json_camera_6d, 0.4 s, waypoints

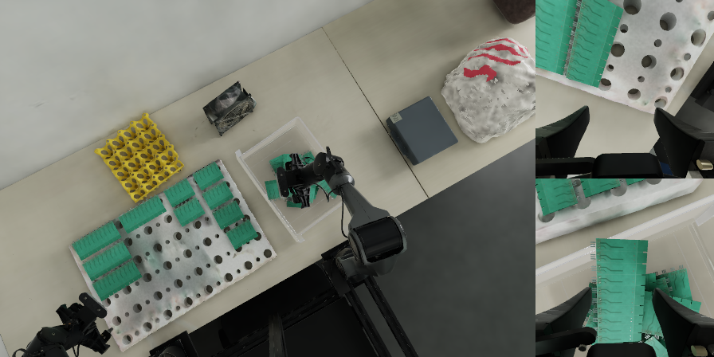R 65 24 1049, -40 26 88, -19 -96 19, 76. L -472 394 931, 0 17 99, 78 62 -11, 82. Camera 1111, 0 -15 -99
{"right": {"position": [0.065, 0.024, 1.049], "rotation": [-0.895, 0.092, -0.436, -0.193, -0.962, 0.194], "gripper": 0.076}, "left": {"position": [-0.472, 0.394, 0.931], "rotation": [0.631, -0.765, 0.127, 0.776, 0.622, -0.107], "gripper": 0.082}}

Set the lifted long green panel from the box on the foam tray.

{"right": {"position": [0.064, 0.025, 1.051], "rotation": [-0.895, 0.092, -0.436, -0.197, -0.960, 0.201], "gripper": 0.077}, "left": {"position": [-0.472, 0.394, 0.931], "rotation": [0.632, -0.764, 0.128, 0.775, 0.623, -0.107], "gripper": 0.082}}
